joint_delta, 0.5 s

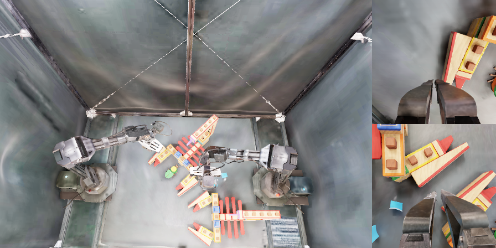R joints -16 13 20 37 67 -125, -17 -88 87, -56 7 -83, 1 100 8, 4. L joints 33 2 28 1 59 -29, 171 197 82, 0 -1 -100, -49 -87 1, 1. Camera -220 17 1235, 43 -1 -90, 2 -100 2

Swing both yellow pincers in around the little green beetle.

R614535409316505563499 L507538532501436502499
